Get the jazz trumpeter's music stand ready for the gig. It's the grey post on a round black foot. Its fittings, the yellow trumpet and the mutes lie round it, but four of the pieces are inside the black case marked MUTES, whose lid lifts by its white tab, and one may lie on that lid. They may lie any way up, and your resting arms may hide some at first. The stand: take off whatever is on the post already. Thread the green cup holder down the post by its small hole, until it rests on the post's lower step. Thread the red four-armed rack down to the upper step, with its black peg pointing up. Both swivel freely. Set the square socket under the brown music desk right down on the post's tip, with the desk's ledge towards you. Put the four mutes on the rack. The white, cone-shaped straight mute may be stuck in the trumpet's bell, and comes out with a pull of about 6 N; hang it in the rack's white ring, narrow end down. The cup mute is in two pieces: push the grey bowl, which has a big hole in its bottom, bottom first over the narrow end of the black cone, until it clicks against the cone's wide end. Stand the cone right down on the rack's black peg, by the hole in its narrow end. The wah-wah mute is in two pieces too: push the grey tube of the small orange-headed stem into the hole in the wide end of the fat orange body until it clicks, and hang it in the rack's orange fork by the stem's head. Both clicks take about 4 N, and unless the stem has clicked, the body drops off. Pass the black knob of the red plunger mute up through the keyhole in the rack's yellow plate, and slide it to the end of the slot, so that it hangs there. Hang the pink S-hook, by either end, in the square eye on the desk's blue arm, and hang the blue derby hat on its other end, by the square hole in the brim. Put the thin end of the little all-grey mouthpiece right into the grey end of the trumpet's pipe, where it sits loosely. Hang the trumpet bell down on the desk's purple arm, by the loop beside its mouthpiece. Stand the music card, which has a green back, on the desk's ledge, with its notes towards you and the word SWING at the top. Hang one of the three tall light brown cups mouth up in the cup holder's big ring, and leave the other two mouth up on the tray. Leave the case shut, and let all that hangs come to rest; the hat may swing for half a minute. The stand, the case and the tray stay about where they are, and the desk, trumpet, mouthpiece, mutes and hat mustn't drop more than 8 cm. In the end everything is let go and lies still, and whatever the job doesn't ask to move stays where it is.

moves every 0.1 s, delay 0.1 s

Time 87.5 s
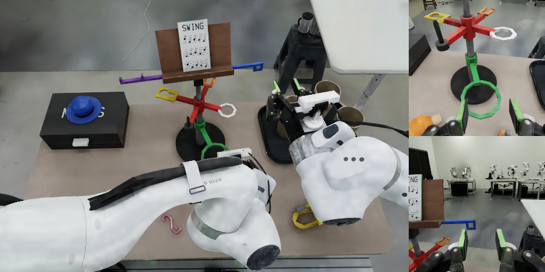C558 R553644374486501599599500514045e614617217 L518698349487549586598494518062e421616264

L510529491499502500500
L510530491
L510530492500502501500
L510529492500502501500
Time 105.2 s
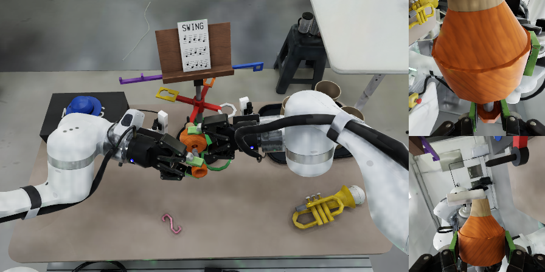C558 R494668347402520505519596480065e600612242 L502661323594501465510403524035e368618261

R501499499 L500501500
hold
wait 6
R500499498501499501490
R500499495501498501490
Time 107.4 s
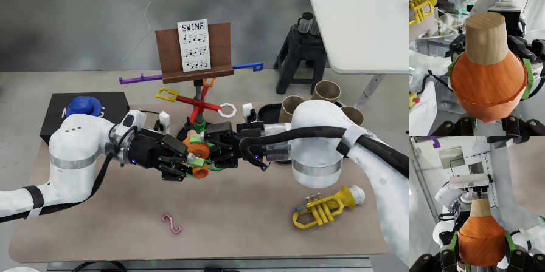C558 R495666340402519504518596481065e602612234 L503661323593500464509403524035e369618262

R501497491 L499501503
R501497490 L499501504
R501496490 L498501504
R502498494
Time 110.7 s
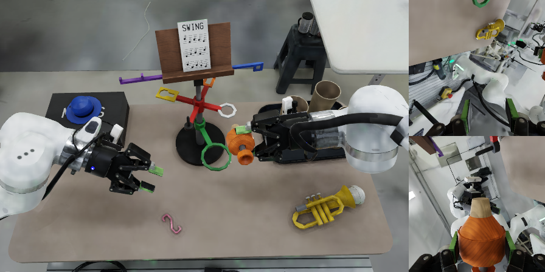C558 R524662343402519497519593468065e607613232 L475679323587545480549424542052e361620236

R529497517495499499490 L499528491500494519500
R529498519494499499490 L499529491499494518500
R529499519494499499490 L500530492499494518500
R529498520495498499490 L501531493500494519500
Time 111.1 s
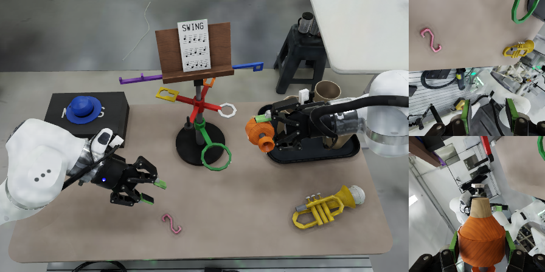C558 R536661349402520494521590461065e607612239 L474692320573567486564440548052e367619230

R528497521494499499490 L504530493500494519500
R527498523493499499490 L504530493500494519500
R526498524494499499490 L504531495500494519500
R525498524494499499490 L505530495501494519500
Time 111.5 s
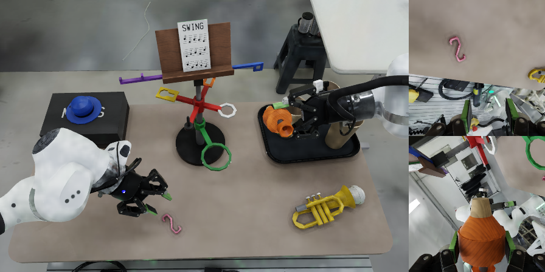C558 R548660358402521492522586453065e608612250 L475705318553584492573460555052e375616229

R524499526493499499490 L506528495501494518500
R523499526493499499490 L505527496501494518500
R522500528493499498490 L505525497501494516500
R522501528493500498490 L506523497501494515500
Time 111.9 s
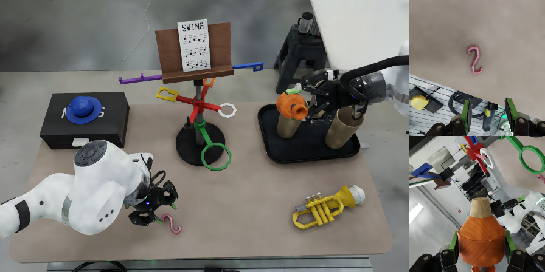C558 R558659368403521489524580445065e608613262 L477717315530595496576479562052e386613231

R520500529493500498490 L505521497501495513500
R518501530492500499490 L505519498500496512500
R515502532492499499490 L505516498500496511500
R514502534492500499490 L504515498500496511500
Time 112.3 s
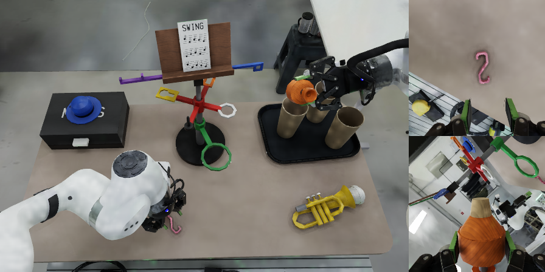C558 R566660380403522487525573437065e608618276 L479726314512599498573492567052e396611237

R512503535491500498490 L504513498501497508500
R509503534491501498490 L503512499501498506500
R504506535490501498490 L501511500500499504500
R500507535490501498490 L501511499
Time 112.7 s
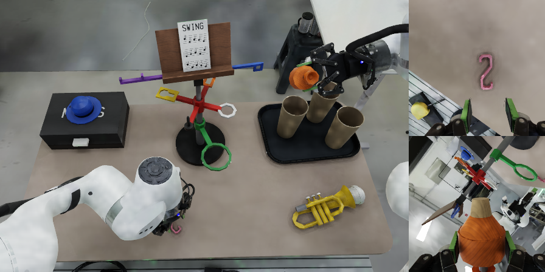C558 R570662394404523485527563427065e610626291 L480732314501600499571500570052e401611242

R496509534490501498490 L500510500
R493510533490501498490 L500509499
R488511530490501499490 L500508499
R485512529490502499490 L501509499
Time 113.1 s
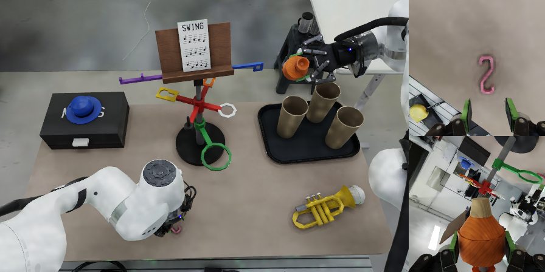C558 R567666407404524483527550418065e610636304 L480736314500600499571501571052e403611244

R481513526491502498490 L500506500
R479513525491502498490 L500502499
R476514522491502498490
R476516521492503499490
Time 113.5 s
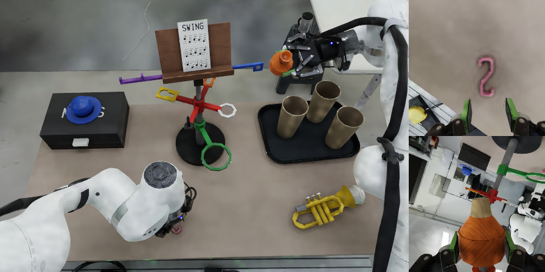C558 R559671417405524482527537411065e609646312 L481737314500600499571500571052e404611245

R475515517493503499490
R473514514493502499490
R472515513493502499490
R472516514493502499490
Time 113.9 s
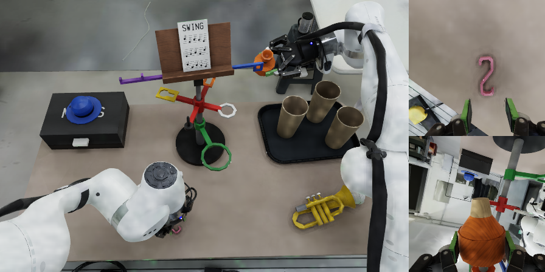C558 R548678423405524482525526407065e606653317 L481737314500600499571501570052e404611245

R472516511493502499490
R471515509494502499490
R470516508494503499490
R470516507494503498490
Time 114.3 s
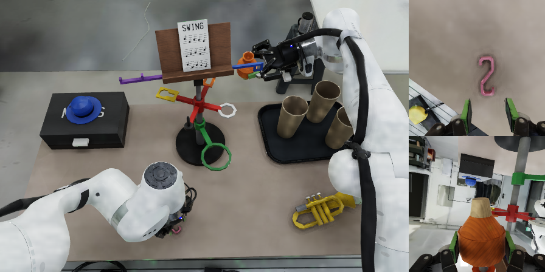C558 R535685427405524482523516404065e602660320 L481737314500600499571501570052e404611245

R471516506495502499490
R471515505495502499490
R471516504495502499490
R472515503496502499490
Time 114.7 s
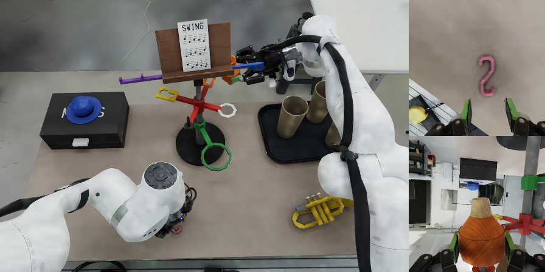C558 R522691428405524482520508402065e597663321 L481737314500600499571501570052e404611245

R483509503497502499490
R488508502497502500490
R488507500
R484509499498501500490
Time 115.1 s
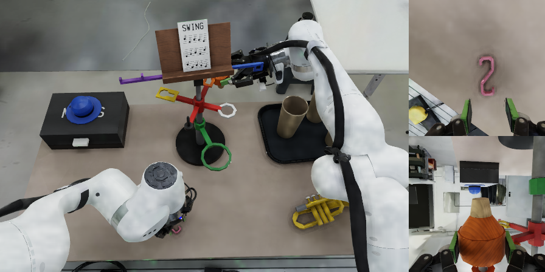C558 R515695428404524483518503402065e594665322 L481737314500600499571501570052e404611245

R487507501
R494503498
R498502495
R498502493
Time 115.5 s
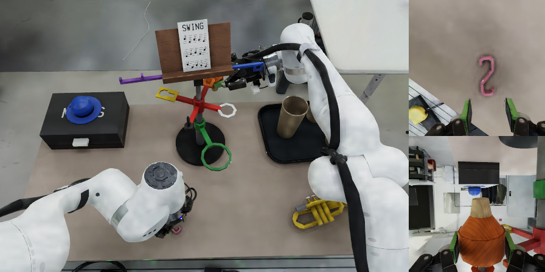C558 R510697427404524483518502402065e592664321 L481737314500600499571501570052e404611245

R497501494
R497502495
R498503495499501500490
R499502496
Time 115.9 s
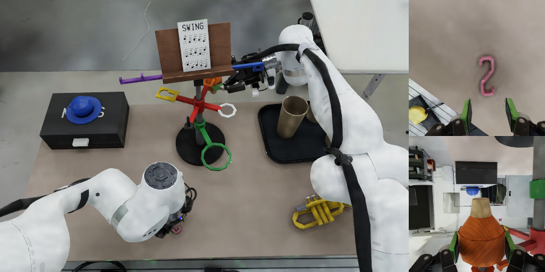C558 R509697424404524483518502402065e591660319 L481737314500600499571501570052e404611245

hold
hold
R500502501
R500502501
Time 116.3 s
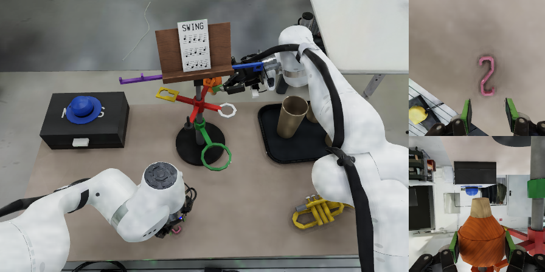C558 R509697423404524483518501402065e591658318 L481737314500600499571501570052e404611245

Re495502500
Re495502500
hold
hold
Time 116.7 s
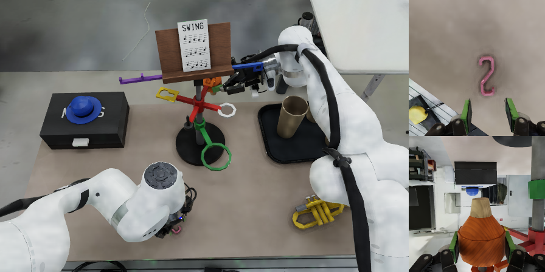C558 R508697423404524483517501402065e590658318 L481737314500600499571501570052e404611245

hold
hold
hold
hold
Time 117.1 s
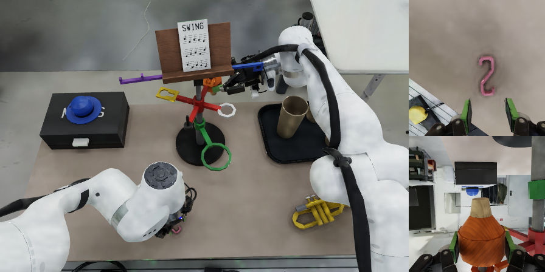C558 R509697423404524483517501402065e590658318 L481737314500600499571501570052e404611245

hold
hold
hold
hold
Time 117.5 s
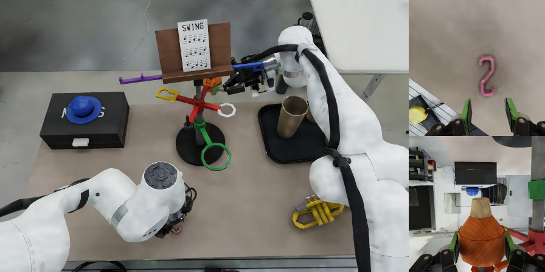C558 R509697423404524483517501402065e590658318 L481737314500600499571501570052e404611245

R500499499499500503490 L500505501
R501498497497500506490 L500510501
R501500495498500505490 L501514501
R500500494499500503490 L502514501
R496498492 L501513501
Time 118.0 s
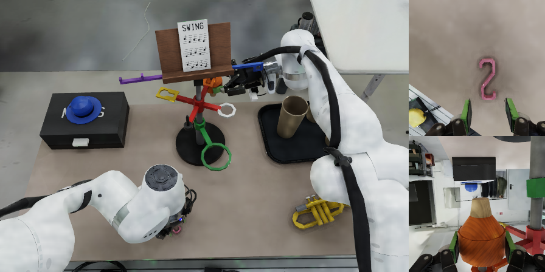C558 R509697422403518483517500402065e591658318 L480741314500600499571501570052e406611247

R496498490 L501513501
R496500489 L501512501
R496500488 L501510500
R497500492 L501506500
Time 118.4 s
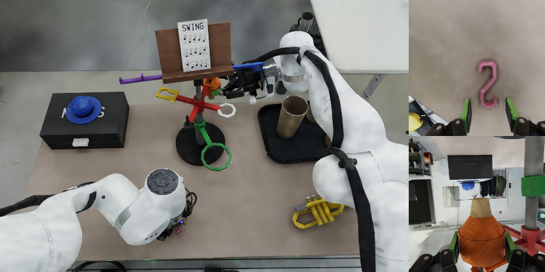C558 R507697418403517482518499402065e590654316 L480746314500600499571501570052e408611250

R498500494 L501505501
R498500494 L501504501
R496500492 L501505501
R497500494 L501504501
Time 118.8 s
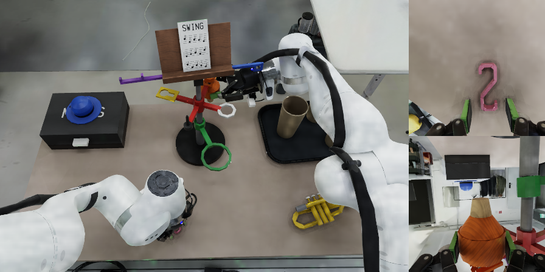C558 R506697416403517482518499402065e590651314 L480748314500600499571501570052e409611251

R498503496 L501503501
R500506498 L501502501
R500504499 L501501500500501500460
L501501500500501500460
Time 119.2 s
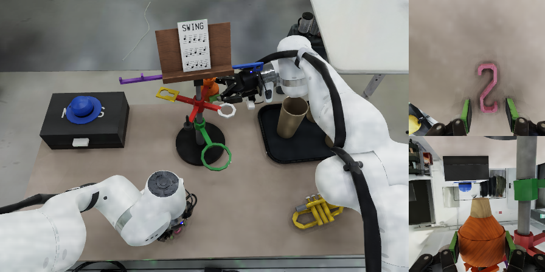C558 R506698414403517483518499402065e590650313 L480748314500600499571501570051e409611252

R499499500500501500519 L501501500500500500460
R499500500500500500519 L501501501500500500461
R499500499500500500519 L501500501500500500471
R500500499500500499512 L500500500500500500477
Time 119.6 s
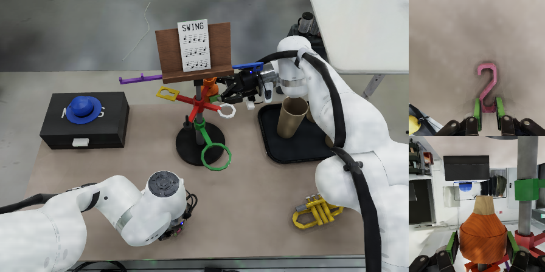C558 R505698414403517483517499401076e590650313 L481749314500600499571501570023e409611252

L500500500500500500477
L500500500500500500477
hold
hold
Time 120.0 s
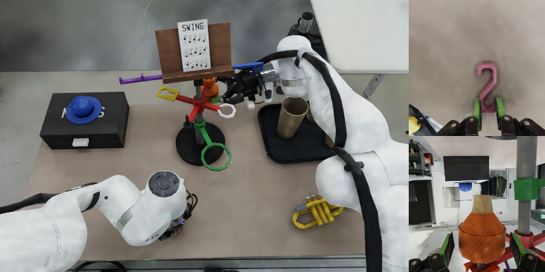C558 R506698414403517483517499401083e590649313 L481749314500600499571501570023e409611252

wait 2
R510498502 L500490500
R521495504 L500480500
R528492507 L503468501499499498490
R526491508 L508465502498497495490
R516494507 L508475503498497496490
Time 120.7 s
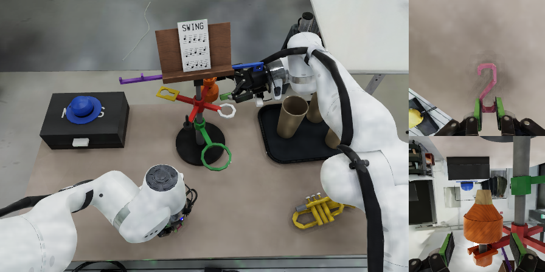C558 R514696416403518484517499401083e593649314 L482739315502600499570499571023e406611248

R514495513 L513480505496495493490
R517495520 L522480509495492489490
R514496517 L518483509496494490490
R515495514 L518484507496494491490
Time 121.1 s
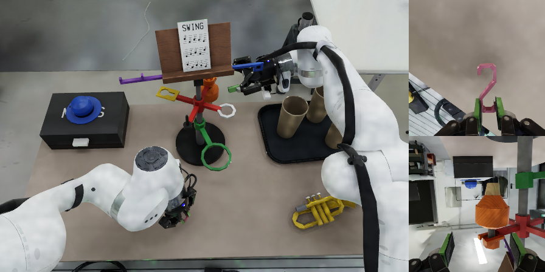C558 R521693422403518484516499401083e596654317 L488730318514599495563495578023e404611246

R515492516 L522481508495491489490
R515492514 L518483509497494491490
R519491507 L517485508497494491490
R519487503 L523481509495491488490
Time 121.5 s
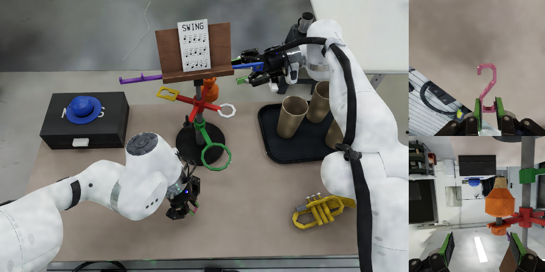C558 R527691428403518483517499401083e599662321 L496723322528596493553491584023e404611247

R517487502 L519483508496494490490
R519488501 L518484507496495491490
R519488501 L522480509496492489490
R517488501 L519482509497493491490
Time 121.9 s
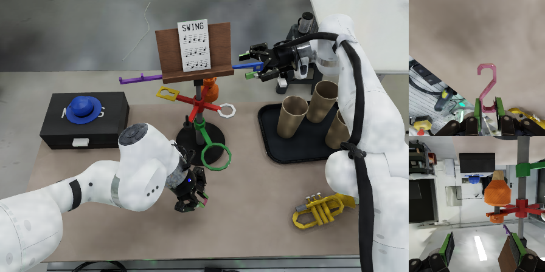C558 R535685429403518484517499401083e602663321 L504715326543590491542489590023e404611248

R520486498 L519484509496493491490
R521484496 L525478512495490487490
R520480486500498499500 L528473514495490485490
R514483476501496498500 L526476512496491486490
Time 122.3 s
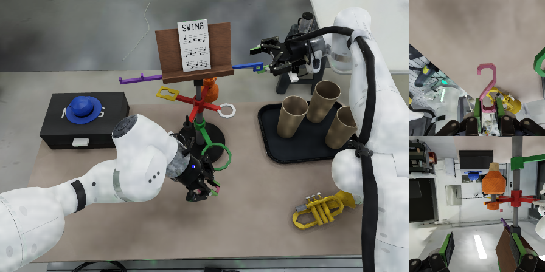C558 R544678428403518483517499401083e606661321 L513706331558581493527489596023e404611250

R502493480501497498500 L518484508497494491490
R500495480500498498500 L518484508497494491490
R501494475500497498500 L522479511496492489490
R501494478500497498500 L519482509497494490490
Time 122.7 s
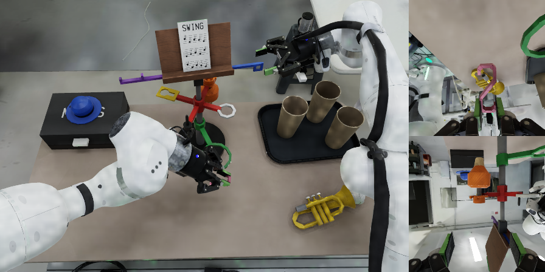C558 R546674420404521479522499402083e606652316 L521698335570571496514492599023e406611252

R501494478501498498461 L518485508497493491490
R501498475501497499461 L521480512496491489490
R501497477500498499463 L520482509498494490490
R501496478500498499474 L519484509497494490490
